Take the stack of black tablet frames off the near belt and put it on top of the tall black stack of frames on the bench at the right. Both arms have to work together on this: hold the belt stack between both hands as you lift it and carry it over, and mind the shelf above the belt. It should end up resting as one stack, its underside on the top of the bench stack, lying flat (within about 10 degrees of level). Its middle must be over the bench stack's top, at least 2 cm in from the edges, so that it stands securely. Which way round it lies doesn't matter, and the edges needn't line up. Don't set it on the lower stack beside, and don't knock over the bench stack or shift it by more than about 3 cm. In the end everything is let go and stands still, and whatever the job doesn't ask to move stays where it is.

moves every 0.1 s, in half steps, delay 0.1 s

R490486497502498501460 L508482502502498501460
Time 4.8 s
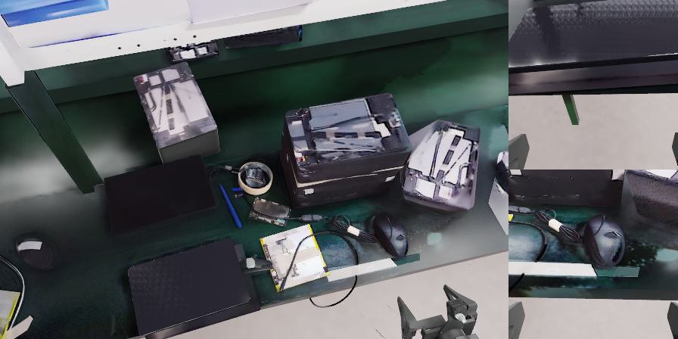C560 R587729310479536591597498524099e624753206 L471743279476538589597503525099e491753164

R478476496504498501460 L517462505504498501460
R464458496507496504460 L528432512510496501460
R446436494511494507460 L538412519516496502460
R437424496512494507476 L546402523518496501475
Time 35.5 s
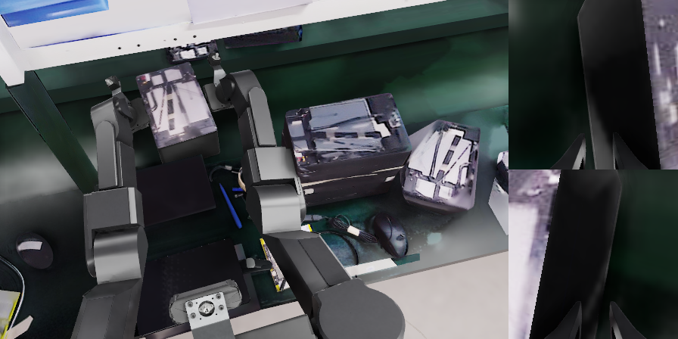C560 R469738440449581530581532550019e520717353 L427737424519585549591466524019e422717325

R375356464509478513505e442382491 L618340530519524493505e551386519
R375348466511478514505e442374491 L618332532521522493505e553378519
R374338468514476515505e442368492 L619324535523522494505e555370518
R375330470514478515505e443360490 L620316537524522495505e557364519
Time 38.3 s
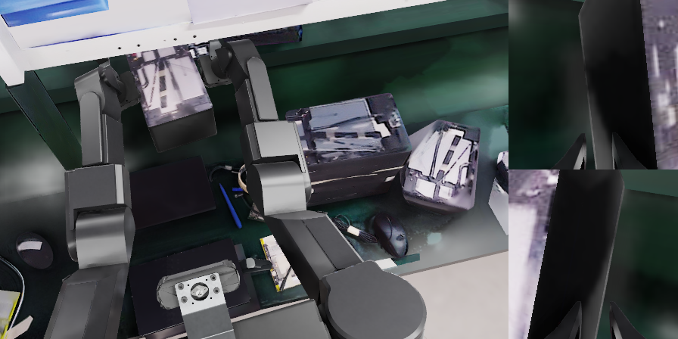C560 R468714439450582529580531550019e520694354 L427714424519586548591466525018e421694325

R378390462510478515505e440402485 L623368529521522493506e561406513
R376394462508478515505e440408485 L619370528521522493506e560410515
R378396462508480515505e439412487 L620372531521522493506e560412517
R376396460508480517505e439416487 L618372530519520493506e557416519
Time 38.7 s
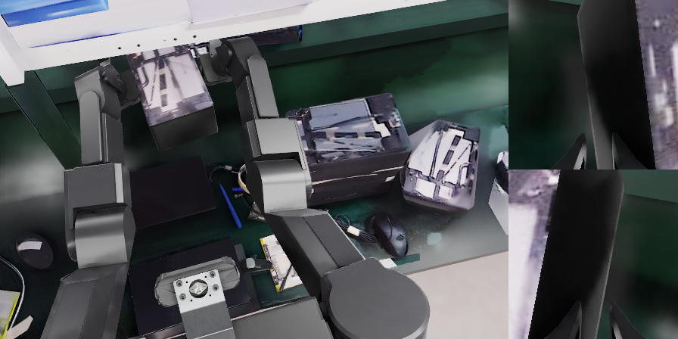C560 R469713440450581530580531551019e520692353 L427713424519585549591466523018e422692325

R376396460508480515505e441420487 L618372530519520493506e555418520
R376396462508478515505e441424489 L618372530519520493506e555422520
R375396464508478515505e440426491 L618372530519520493506e554426522
R376396462506480516505e440430491 L618372532519520493506e552430521
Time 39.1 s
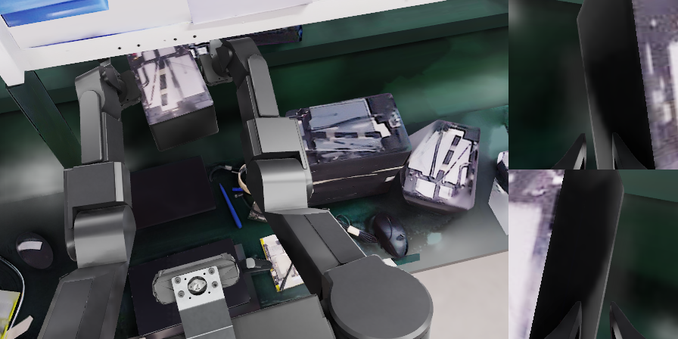C560 R469713440450581530580531551019e520690353 L427713424519586548591466524018e422690324

R374394461508480515505e440436493 L615372533521520493506e550434523
R373396463508480515505e440442493 L615374533521522493506e550438523
R373400463510478515505e440446493 L615378533521520493506e549444525
R373406463510478515505e440452493 L616384532519520493506e549450525
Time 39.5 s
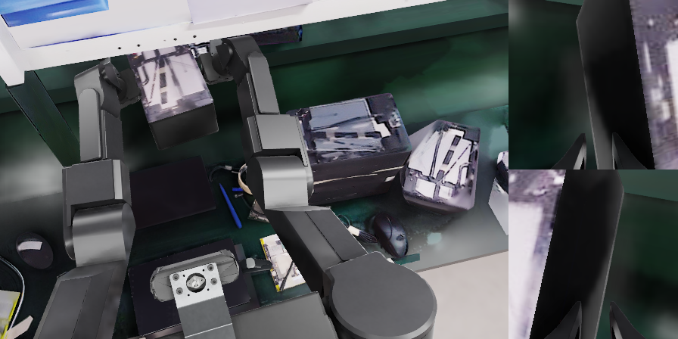C560 R469711439450582529580531551019e520687353 L427711424519585548591466523018e423688324

R373412463508480515505e440458493 L616390532519520493506e549456525
R373418463508480515505 L615394533521520493506
R373422465510478515505 L615400533521520493506
R373424465510478515505 L615402535521520493506
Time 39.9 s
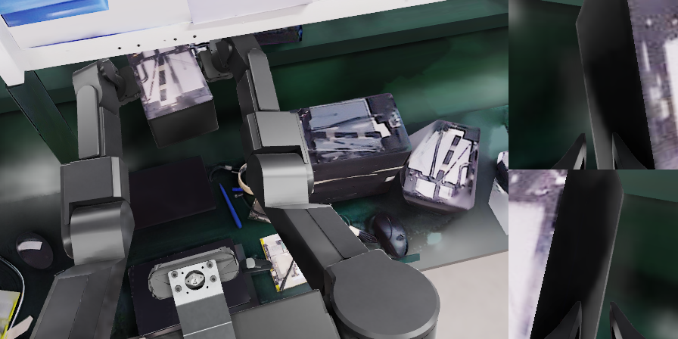C560 R469709439450582529581531550019e520685352 L428709423520586548591466524018e423686324

R373424465510478515505 L615402535521520493506
R373424465510478515500 L615402533521520493505 B496500500
R373424465510478515500 L615402535521520493505 B491500500
R373424465510478515505 L615402535521520493506 B486501500
R373424465510478515500 L615402535521520493506 B481501500
R373424465510478515500 L615402535521520493505 B479501500
R373424465510478515500 L615402535521520493505 B479501500
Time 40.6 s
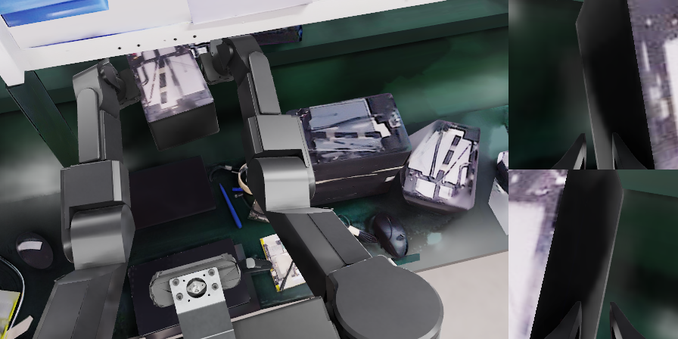C560 R470709436450582529581531550019e521685349 L428709420520586548591466524018e423686321

R373424465510478515505 L615402535521520493506 B479501500
R373424465510478515505 L615402535521520493506 B480501500
R373424465510478515505 L615402535521520493505 B480501500
R373424465510478515500 L615402535521520493506 B480501500
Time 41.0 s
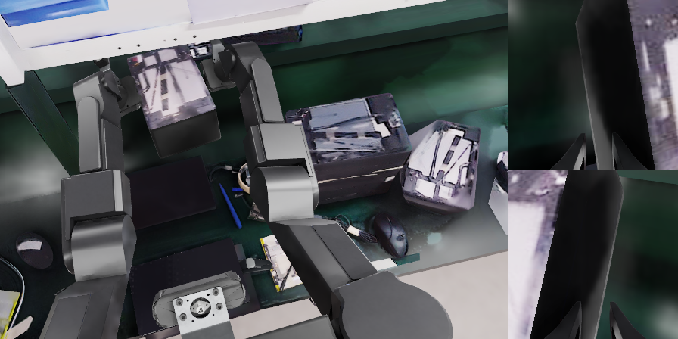C560 R471709431450582529581531550019e522685344 L430709415520586548591466524018e425686316

R373424465510478515500 L615402533521520493506 B480501500
R373424465510478515505 L615402535521520493506 B479501500
R373424465510478515505 L615400535521520493506 B479501500
R373424465510478515505 L615402535521520493506 B479501500
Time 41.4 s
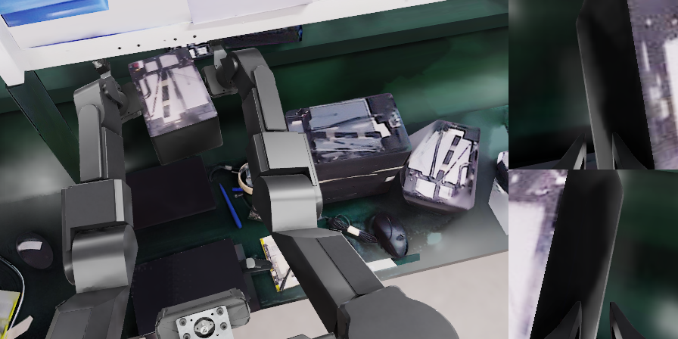C560 R472709427450582529581531550019e523685340 L431709411520586548591466524018e426686312

R373424465510478515505 L615400535521520493506 B479501500
R373424465510478515500 L615402535521520493506 B480501500
R373424465510478515505 L615402535521520493505 B480501500
R373424465510478515500 L615402535521520493505 B480501500
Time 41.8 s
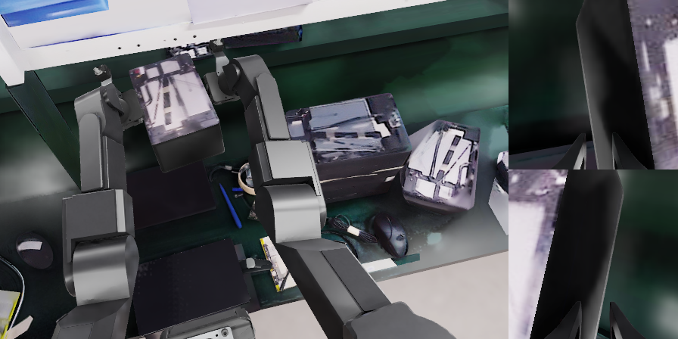C560 R474709422450582529581531550019e525685335 L432709406520586548591466524018e427686307

R373424465510478515500 L615402535521520493506 B480501500
R373424465510478515500 L615402533521520493506 B480501500
R373424465510478515500 L615402535521520493505 B480501500
R373424465510478515505 L615402535521520493506 B479501500
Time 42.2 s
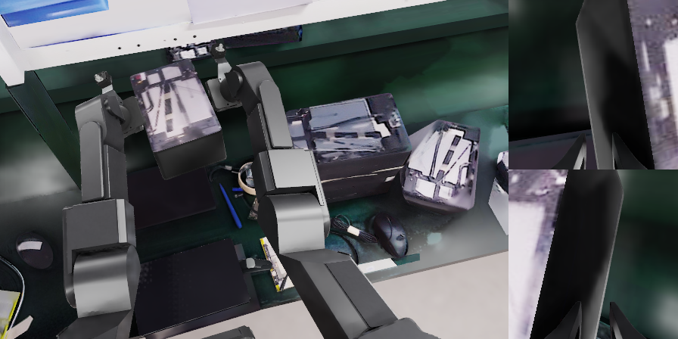C560 R475709417450582529581531550019e526685330 L434709401520586548591466524018e429686301

R373424465510478515500 L615402535521520493506 B479501500
R373424465510478515505 L615402535521520493505 B479501500
R373424465510478515505 L615402533521520493505 B479501500
R373424465510478515500 L615402535521520493506 B480501500
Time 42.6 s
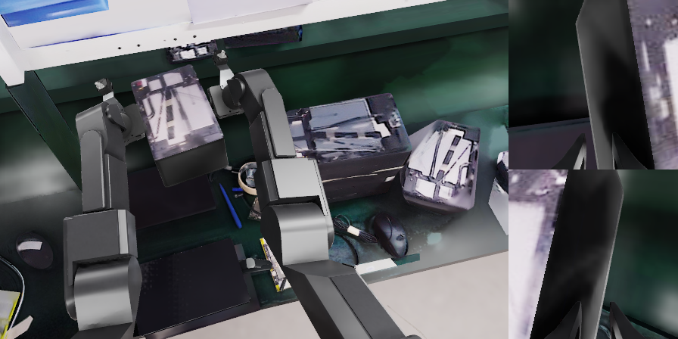C560 R476709412450582529581531550019e527685326 L435709397520586548591466524018e430686297

R373424465510478515505 L615402535521520493506 B480501500
R373424465510478515500 L615402535521520493505 B480501500
R373424465510478515505 L615402535521520493505 B480501500
R373424465510478515505 L615402535521520493506 B480501500
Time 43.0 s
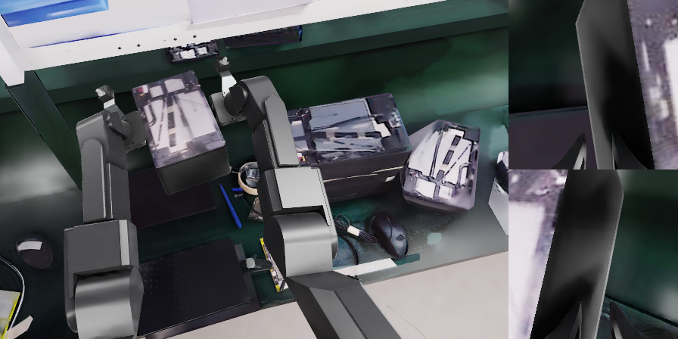C560 R477709408450582529581531550019e529685321 L436709392520586548591466524018e431686292

R373424465510478515505 L615402535521520493506 B479501500
R373424465510478515505 L615402535521520493505 B479501500
R373424465510478515500 L615402535521520493505 B479501500
R373424465510478515505 L615402535521520493506 B479501500
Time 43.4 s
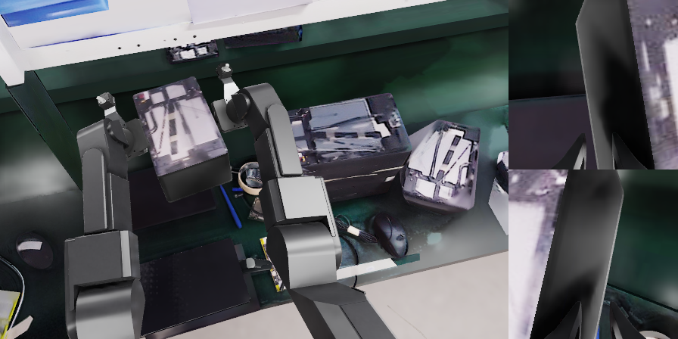C560 R479709403450582529581531550019e530685316 L437709387520586548591466524018e432686287

R373424465510478515505 L615402535521520493506 B480501500
R373424465510478515505 L615402535521520493505 B480501500
R373424465510478515500 L615402535521520493505 B480501500
R373424465510478515505 L615402535521520493506 B480501500
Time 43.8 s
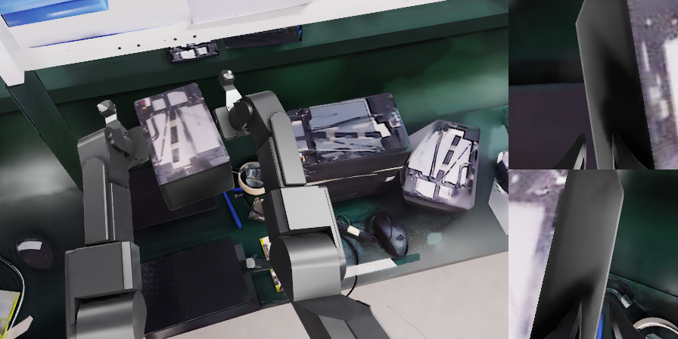C560 R480709398450582529581531550019e531685311 L439709382520586548591466524018e434686283

R373424465510478515505 L615402535521520493506 B480501500
R373424465510478515500 L615402535521520493505 B479501500
R373424465510478515505 L615402535521520493506 B479501500
R373424465510478515505 L615402535521520493506 B479501500
